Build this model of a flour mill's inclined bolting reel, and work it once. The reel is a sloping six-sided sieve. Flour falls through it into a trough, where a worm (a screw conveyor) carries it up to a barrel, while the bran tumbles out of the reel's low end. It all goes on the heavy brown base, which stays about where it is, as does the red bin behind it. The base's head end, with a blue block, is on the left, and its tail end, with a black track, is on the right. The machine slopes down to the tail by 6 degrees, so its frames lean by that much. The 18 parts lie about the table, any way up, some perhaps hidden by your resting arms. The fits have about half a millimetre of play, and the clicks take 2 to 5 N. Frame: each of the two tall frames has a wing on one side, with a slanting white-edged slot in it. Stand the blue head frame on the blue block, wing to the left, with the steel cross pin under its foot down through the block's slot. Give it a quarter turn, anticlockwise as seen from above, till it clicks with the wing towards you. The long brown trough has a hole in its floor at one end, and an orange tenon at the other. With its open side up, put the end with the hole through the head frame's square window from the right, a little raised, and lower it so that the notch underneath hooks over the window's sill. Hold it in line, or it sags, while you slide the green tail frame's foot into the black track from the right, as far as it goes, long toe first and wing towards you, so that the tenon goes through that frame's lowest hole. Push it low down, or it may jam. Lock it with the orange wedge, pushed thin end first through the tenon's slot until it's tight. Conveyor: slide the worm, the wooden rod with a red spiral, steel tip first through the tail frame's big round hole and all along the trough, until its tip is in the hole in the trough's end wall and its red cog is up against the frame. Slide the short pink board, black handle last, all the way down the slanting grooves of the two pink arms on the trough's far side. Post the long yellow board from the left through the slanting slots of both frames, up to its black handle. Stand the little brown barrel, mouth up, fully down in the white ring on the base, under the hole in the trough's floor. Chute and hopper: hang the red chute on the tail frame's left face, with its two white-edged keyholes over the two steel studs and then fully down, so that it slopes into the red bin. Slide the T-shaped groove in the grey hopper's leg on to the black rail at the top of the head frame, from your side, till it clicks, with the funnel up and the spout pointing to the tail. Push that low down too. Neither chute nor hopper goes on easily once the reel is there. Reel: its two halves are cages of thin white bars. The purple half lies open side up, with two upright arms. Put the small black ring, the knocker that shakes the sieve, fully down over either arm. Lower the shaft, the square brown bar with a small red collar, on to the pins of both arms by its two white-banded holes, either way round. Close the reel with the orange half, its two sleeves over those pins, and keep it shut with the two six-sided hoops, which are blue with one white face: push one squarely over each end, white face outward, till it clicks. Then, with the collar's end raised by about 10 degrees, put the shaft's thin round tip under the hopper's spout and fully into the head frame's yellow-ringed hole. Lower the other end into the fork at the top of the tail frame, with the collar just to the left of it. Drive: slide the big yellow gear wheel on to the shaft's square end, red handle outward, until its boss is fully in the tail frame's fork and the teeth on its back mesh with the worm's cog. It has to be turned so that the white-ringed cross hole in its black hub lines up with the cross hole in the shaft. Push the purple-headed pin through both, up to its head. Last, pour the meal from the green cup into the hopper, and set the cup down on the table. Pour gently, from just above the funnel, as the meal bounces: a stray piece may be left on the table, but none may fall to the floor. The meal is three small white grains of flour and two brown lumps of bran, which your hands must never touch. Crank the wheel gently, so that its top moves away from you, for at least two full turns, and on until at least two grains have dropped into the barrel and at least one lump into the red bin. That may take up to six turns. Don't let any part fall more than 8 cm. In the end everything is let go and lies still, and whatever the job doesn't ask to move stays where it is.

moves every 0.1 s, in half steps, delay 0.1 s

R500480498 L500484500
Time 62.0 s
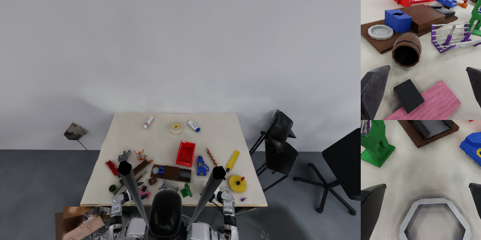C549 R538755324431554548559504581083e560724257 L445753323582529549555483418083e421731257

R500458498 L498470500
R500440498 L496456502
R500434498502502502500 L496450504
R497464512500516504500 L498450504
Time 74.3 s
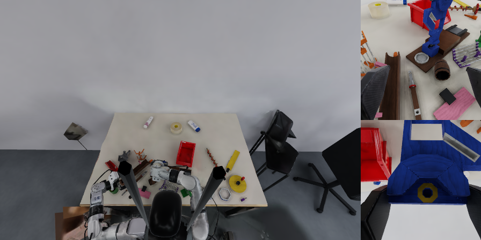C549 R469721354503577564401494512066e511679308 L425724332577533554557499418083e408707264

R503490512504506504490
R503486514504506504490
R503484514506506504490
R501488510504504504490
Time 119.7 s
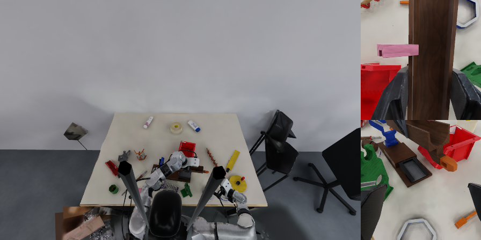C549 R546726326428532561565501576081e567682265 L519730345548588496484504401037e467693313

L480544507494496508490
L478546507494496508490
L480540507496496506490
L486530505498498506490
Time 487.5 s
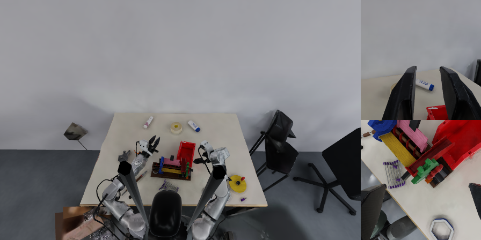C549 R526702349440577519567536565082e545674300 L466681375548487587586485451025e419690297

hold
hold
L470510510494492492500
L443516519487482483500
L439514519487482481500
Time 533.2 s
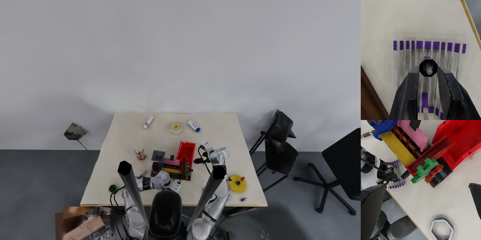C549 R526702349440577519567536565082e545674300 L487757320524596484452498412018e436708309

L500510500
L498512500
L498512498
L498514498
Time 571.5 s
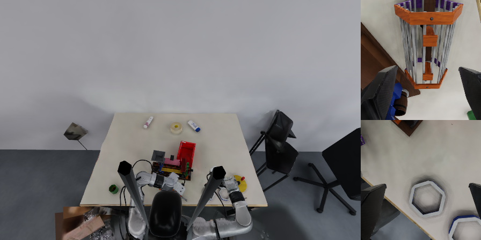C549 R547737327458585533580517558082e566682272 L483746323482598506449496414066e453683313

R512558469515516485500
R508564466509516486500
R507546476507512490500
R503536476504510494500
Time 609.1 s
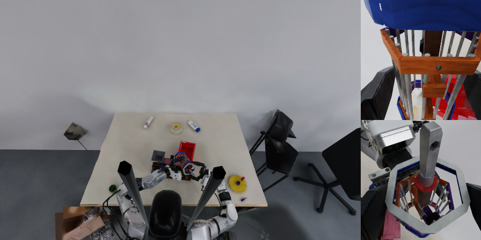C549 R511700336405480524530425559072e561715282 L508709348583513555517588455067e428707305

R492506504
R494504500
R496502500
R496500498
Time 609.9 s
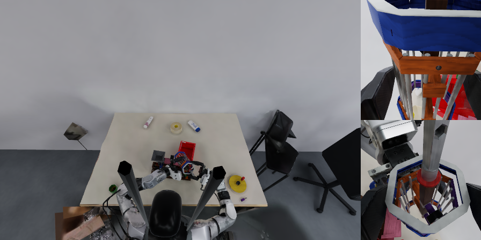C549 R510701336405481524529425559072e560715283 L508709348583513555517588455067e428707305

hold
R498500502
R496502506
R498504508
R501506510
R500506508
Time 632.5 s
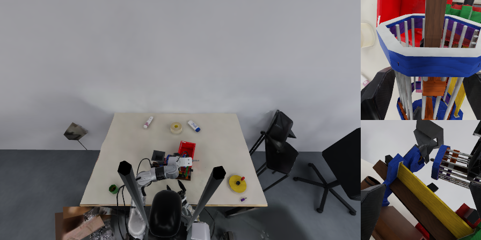C549 R487735326449457574577439517082e527742253 L498717354513587548504548412067e457679312

R490498491
R494498494
R496498496
hold
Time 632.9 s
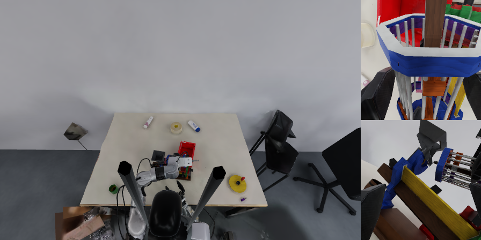C549 R486735325448457574577439518082e527742253 L498717354513587548504548412067e457679312

hold
hold
L500506500498500504490
L498512500498500506490
L498512502500498506490
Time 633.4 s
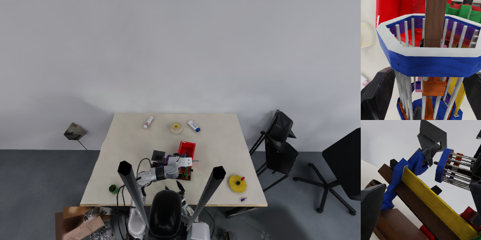C549 R486735325449456574577440518082e527742253 L497718354511588547503547412067e458679312

L498514502500500506490
L498518502500498508490
L496516504500498508490
L496518502500498508490
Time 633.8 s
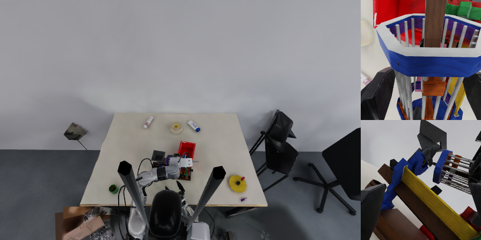C549 R486735325449456574578440518082e527742253 L498720354508588547502547412067e459679312

L492518504501498510490
L494516502500500508490
L492518502501500510490
L492518502499500510490
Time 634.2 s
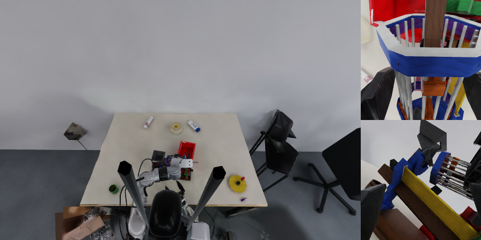C549 R486735325449456574578440518082e527742253 L496721354504588548500548412067e460680312

L492518500498500508490
L490514503500500508490
L488512503501500510490e504492496
L488512503500498508490e504490496
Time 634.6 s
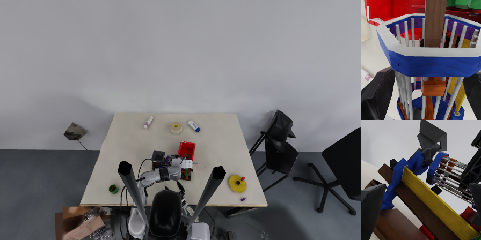C549 R486735325449456574578440518082e527742253 L495723354499587549497549413067e461679312

L494510498
L498510498
L498506498
L498506498
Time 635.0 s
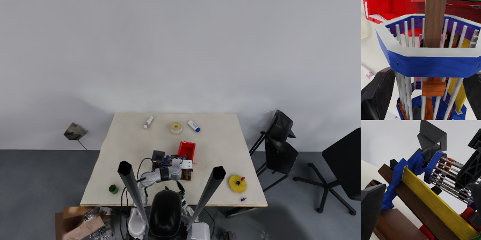C549 R486735325449456574578440518082e527742253 L494724354498587549496549413067e461678311

L498506498
L498504498
L498504500
hold
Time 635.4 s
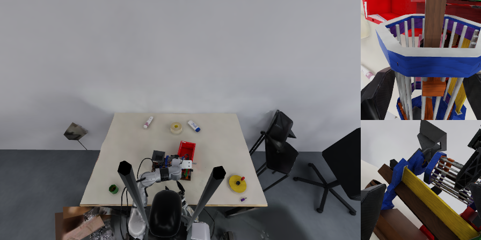C549 R486735325449456574578440518082e527742253 L494724354498587548496548413067e461678311

hold
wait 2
L496504498500500502490
L494504500
L492504500500500504490
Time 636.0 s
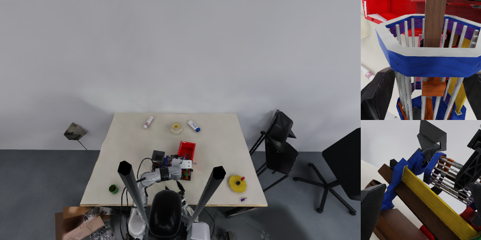C549 R486735325449456574578440518082e527742253 L494725354497588548496548412067e461679311

L492500502
L494498502
L496496502
L494498502
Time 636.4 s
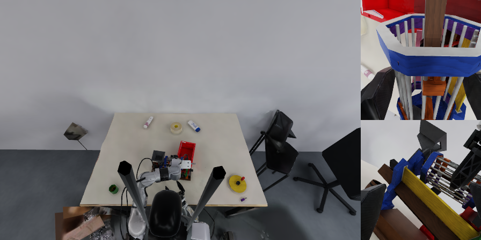C549 R486735325449456574578440518082e527742253 L492725354495588548496548412067e460679312

L494498502
L494498502
L494498502
L494498502e498490496
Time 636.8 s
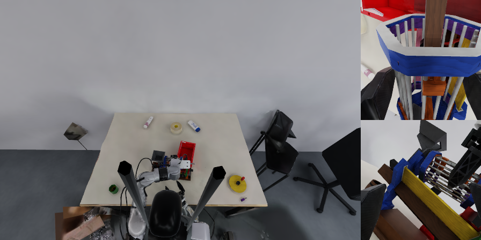C549 R486735325449456574578440518082e527742253 L491725355496588548496548412067e459678312

L494498502502500500490e498490496
L494498500
L494498500
L496498500
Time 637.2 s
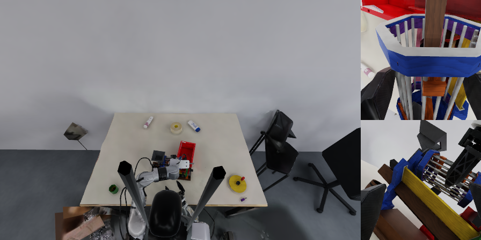C549 R486735325449456574578440518082e527742253 L490725355495587548496548412067e459677311

hold
hold
hold
L498500500500500504490
L496504498500502508490
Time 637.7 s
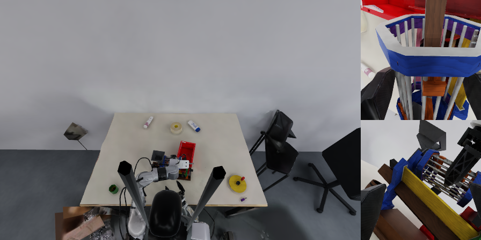C549 R486735325449456574578440518082e527742253 L490725355495587548496548412067e459677311

L498508498501502512490
L498508500503502514490
L500508502503500516490
L498508504503500516490
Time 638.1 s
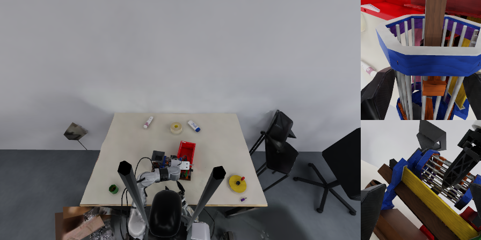C549 R486735325449456574578440518082e527742253 L490727354490587549491548413067e461677311

L498508504503500516490
L498508504503500514490
L498504502503500510490
hold
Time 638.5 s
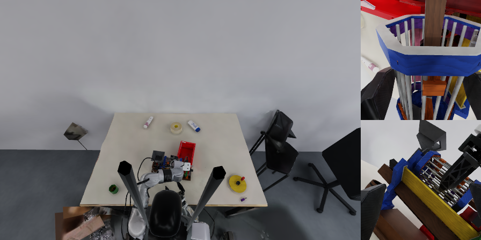C549 R486735325449456574578440518082e527742253 L490728354483585550487548413067e464678311

hold
hold
hold
hold
hold
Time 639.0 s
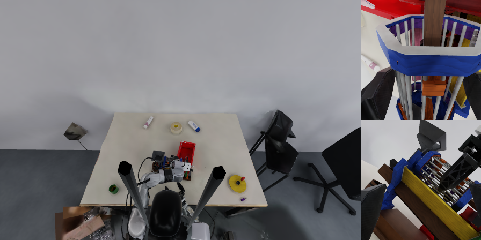C549 R486735325449456574578440518082e527742253 L489728354482585550487548413067e465678310

hold
hold
L500500500500500500514
L500500500500500500510
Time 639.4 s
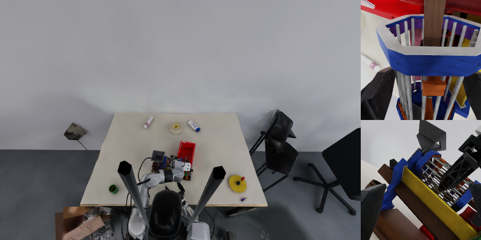C549 R486735325449456574578440518082e527742253 L489729354482585550487548413068e465678310

L500500500500500500508
hold
hold
hold
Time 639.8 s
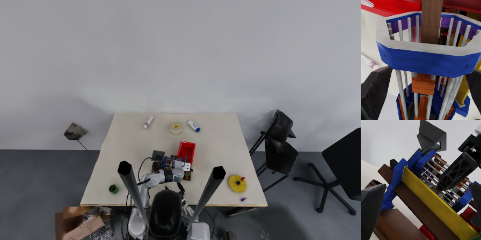C549 R486735325449456574578440518082e527742252 L489729354481585549487548413077e465678310

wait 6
R530506496490504499500 L504486492
R558512495480506497500 L507474484
R572510496478506497500 L507470480
R578504498476506497500 L505472476
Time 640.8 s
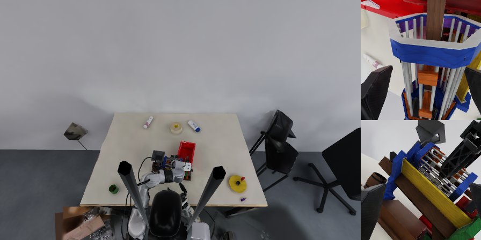C549 R493737323449465578577440523082e531740248 L491725353482584551486549414077e466675309

R582500496472504497500 L505470474
R578498496474504497500 L505472476
R578494500472502499500 L505472474496498496500
R582492500470502502500 L505470474494498496500
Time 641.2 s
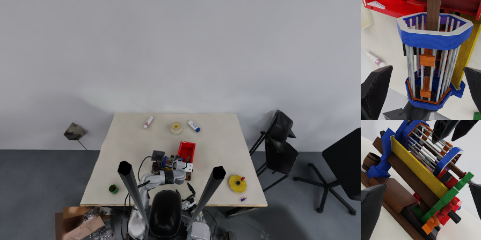C549 R505737322449479584576443532082e538736242 L492719350483584551486549414077e466671307

R572492500474502501500 L505476476494498496500
R573486508472502503500 L513484475489496487505
R579482514470502506500 L521494471483496475505e490486493
R571484512474502503500 L521494473485496475500e488486495
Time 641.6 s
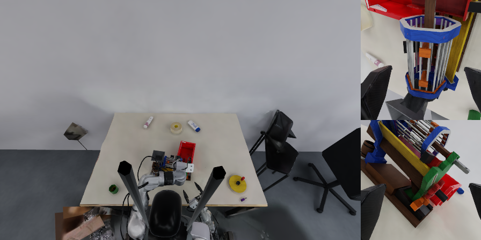C549 R517736323449494586576451542082e546730239 L494715346488587548490547412081e466668305

R571478516472502505500 L525496471481496473500
R577474518468500508500 L530496466478496469500
R559478515476502505500 L521494477483496475500
R554474507476498505500 L513498477483496473500
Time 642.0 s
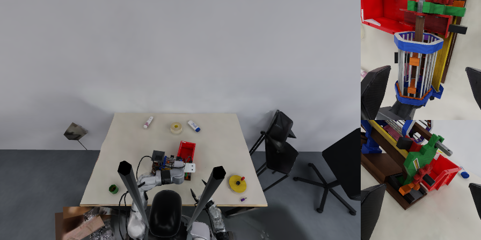C549 R527734325448507585578463551082e555722240 L499713341502592539498539408081e462667306

R554472499472492505500 L509500478480494469500
R570462488466488504500 L509500472478494461500
R577454482466488504500 L512498467476496461500e452508508
R578450492468486506500 L510494467478498461500e448508505
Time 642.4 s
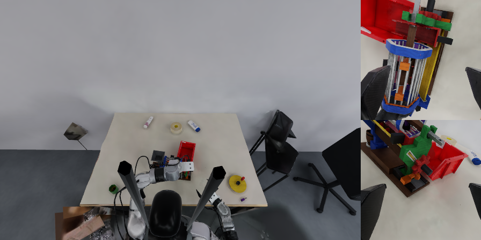C549 R536731321440523577574478564082e562713242 L499713339519593531510530405081e456670308

R572446504472482507500e530454535 L512496467476498459500
R559462525475484513500e527474559 L510500467476498459500
R550478539475486517500 L508498466476498459500
R534490532483492513500 L504494466478496459500
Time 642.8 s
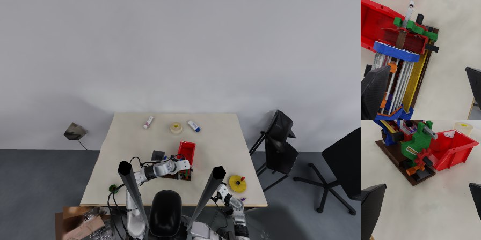C549 R544725324429530563565495576082e566706247 L500713336539590521520514403081e446673309

R527498515490500507500 L504492466478496457500e440526495
R518496503 L502492464480496457500e437528489
R514488507 L500494464480496457500
R512486507504504498500 L496498462478496459500
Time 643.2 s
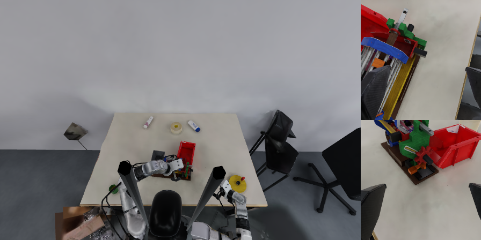C549 R545727325427531560564503577082e567706252 L497713332558580515528498404081e435679307

R512484507506504496500 L494490466480496457500
R510484507506502498500 L486490467482494457500
R506490506 L480490467482492457500
R504494504 L470490467484490457500e435544445
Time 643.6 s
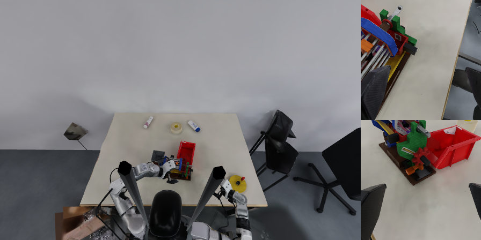C549 R547726325428531562565501576082e568705252 L493714329573567513534481408081e423686301

L464490468486488457500e437538433
L451488472494486462500
L443484477500486468500
L449486481503490474500
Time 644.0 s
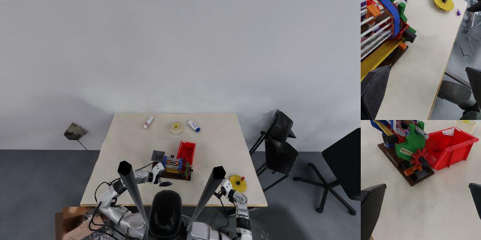C549 R547725326428531562565500576082e568705252 L482716326583552518540466415081e413689288

L447492487509492480500
L441496491511490485500
L432502493513488489500
L460500492507494490500
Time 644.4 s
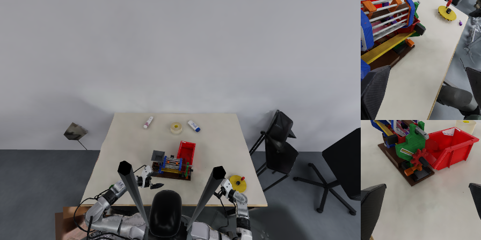C549 R547725326428531562565500576082e568705252 L470716325585545529545467417081e410683274

L458504496510496493500
L444508499512494495500
L420514504514488499500
L418516506516488499500
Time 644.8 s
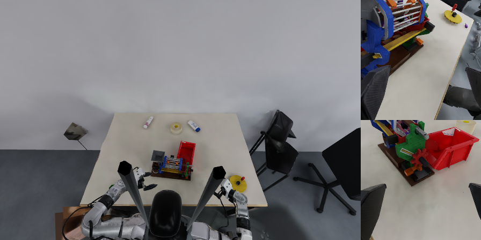C549 R547725326428531562565500576082e568705252 L460717325584540536548473417081e411679269

L418516508518490501500
L416518508518490503500
L412518508518490505500
L412520510518490505500
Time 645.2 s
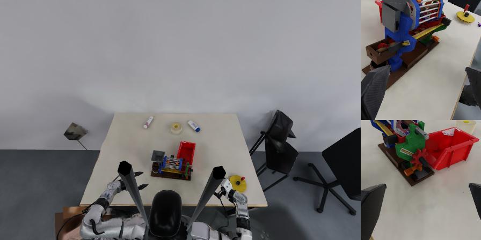C549 R547725326428531562565500576082e568705252 L446720327582537545553484417081e411679268

L418518510516492503500
L442514507510494501500
L450508509508494502500
L454506510508494500500
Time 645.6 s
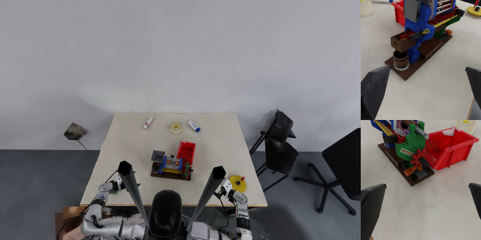C549 R547725326428531562565500576082e568705252 L436722329580535548554493416081e410682271

L454508510506494500500
L460506508504492500500
L466504506504492500500
L472502505502494498500
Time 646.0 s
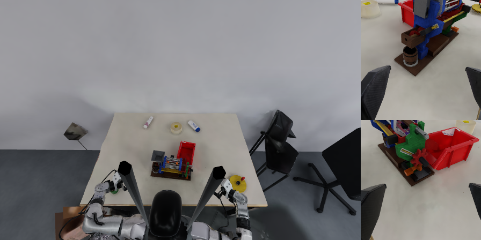C549 R547725326428531562565500576082e568705252 L430724330579534551555497416081e409685272

L474502505502494498500
L474502505502494498500
L474502503502494498500
L476502503
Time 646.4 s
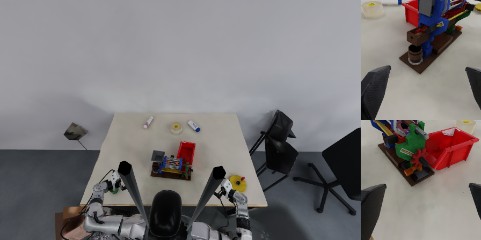C549 R547725326428531562565500576082e568705252 L427724331579533552555498417081e409686274

L482502501
L488500501
L490500499
L492500498
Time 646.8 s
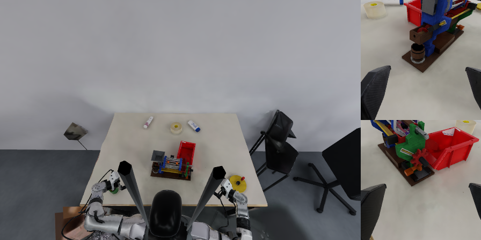C549 R547725326428531562565500576082e568705252 L426724332579533552555499417081e409687274

L492500498
L492500498
L494498500
L496498500
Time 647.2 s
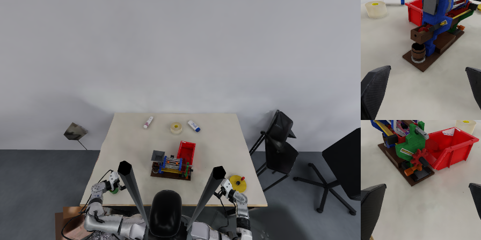C549 R547725326428531562565500576082e568705252 L425724332578532553557498418081e409687274

hold
hold
hold
hold
R491518522494502508460
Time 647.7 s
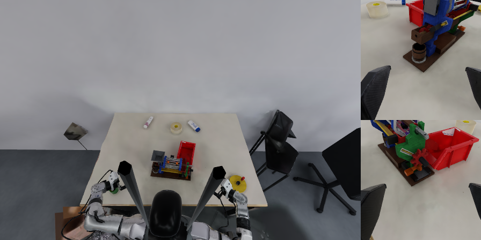C549 R547725326428531562565500576082e568706254 L425724332578532553557498418081e409687274

R482538543489504519460
R480550547483504523460
R480564545475506527460
R478564549474506531462
